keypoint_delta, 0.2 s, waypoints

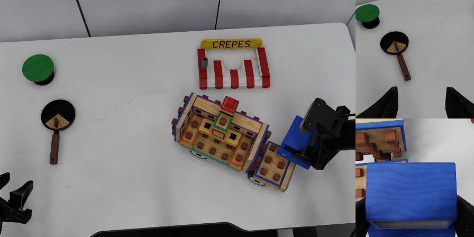R 279 765 286, -38 89 25, 52 -2 85, 74. L -321 733 181, 23 66 71, 95 0 -31, 46. Camera 940, 0 92 40, 100 0 0

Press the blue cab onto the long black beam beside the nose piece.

R484505492513495532467497465 L498501501504501498496502500
